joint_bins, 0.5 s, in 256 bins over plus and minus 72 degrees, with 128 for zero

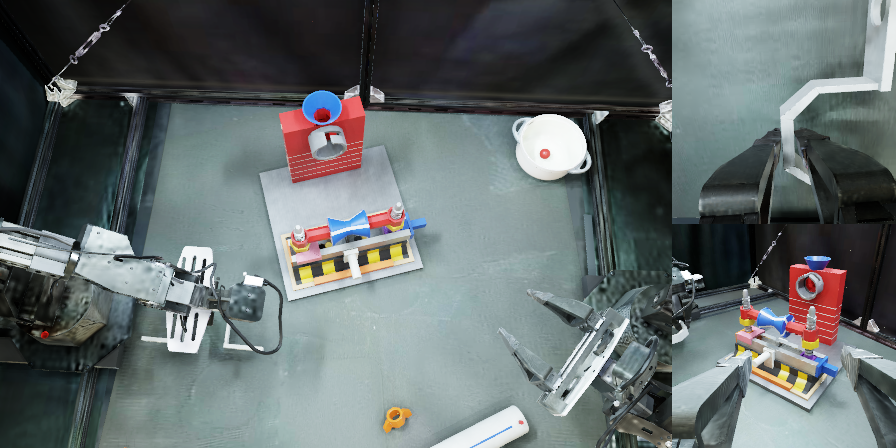R joints 60 -12 66 -85 97 143, -21 -209 220, 61 79 4, 79 -61 4, 59. L joints -5 -15 52 8 47 -8, 5 239 59, 9 -10 -99, -100 4 -9, 8. Camera -180 24 943, 36 2 -93, 5 -100 0

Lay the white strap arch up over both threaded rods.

128 128 128 128 128 128 255 124 142 103 151 149 115 0
